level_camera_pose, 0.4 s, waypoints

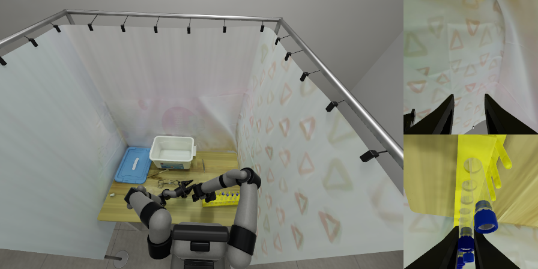R 99 1069 371, 39 92 8, -22 1 98, 15. L -35 1081 464, 84 -3 55, -54 5 84, 32. Camera 1235, 2 77 64, 100 -2 0
R525767343539592508478501598015 L491770366584497555446505584032

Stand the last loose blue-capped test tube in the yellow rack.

R524767343539592508478501598000 L491770366584497555445505584032
